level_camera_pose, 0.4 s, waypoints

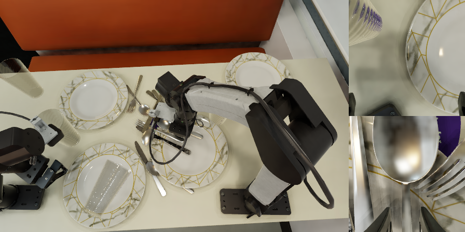R 12 660 270, -7 100 2, 32 1 95, 28. L -349 560 138, 12 97 21, 86 1 -52, 98. Camera 688, -2 90 44, 100 2 0
R503665318493600502532501595028 L413640284512597521586501448098

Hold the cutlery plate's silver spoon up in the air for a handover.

R503665318492600502532501595028 L449643273493599488587501451098
